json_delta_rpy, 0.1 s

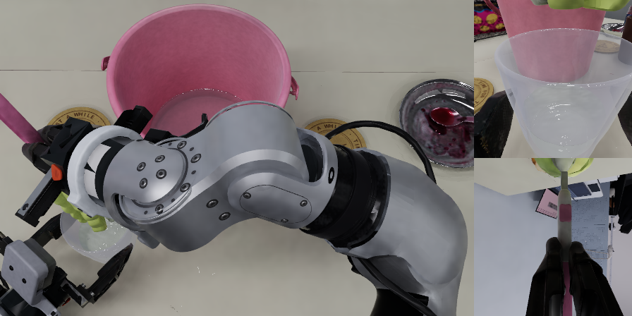R 270 107 300, 43 74 -52, -88 47 -7, 2. L 269 110 75, 79 -61 -9, -61 -79 1, 75. Camera 82 -59 693, 42 2 -91, 4 -100 0

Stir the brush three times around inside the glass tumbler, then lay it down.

{"right": {"position": {"x": 0.7, "y": -8.0, "z": 1.1}, "rotation": {"roll": 1.0, "pitch": 2.8, "yaw": -2.9}, "grip": 0.00}, "left": {"position": {"x": 1.6, "y": 2.6, "z": 1.0}, "grip": 0.41}}
